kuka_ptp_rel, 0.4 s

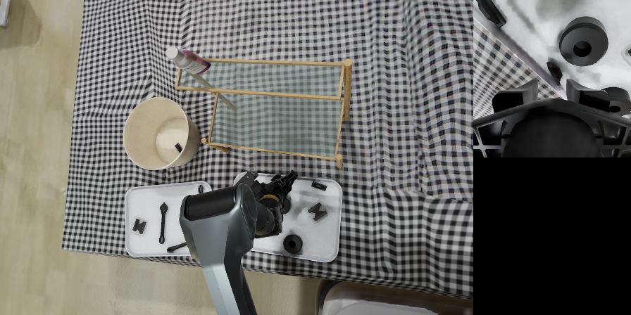R joints 25 95 -59 -13 -29 65, 452 -48 616, 85 52 -4, -29 53 80, 51. L joints 16 164 -55 0 -38 -31, 330 380 43, 42 10 -90, -68 69 -24, 40. Camera 296 211 931, 11 31 -95, 8 -95 -30

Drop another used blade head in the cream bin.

R: PTP_REL {A1 0.60, A2 1.05, A3 -0.29, A4 1.47, A5 -0.61, A6 -0.99}
R: GRIP(49.7)
L: PTP_REL {A1 0.31, A2 4.53, A3 -3.82, A4 -0.05, A5 -0.71, A6 -0.01}
L: GRIP(40.0)
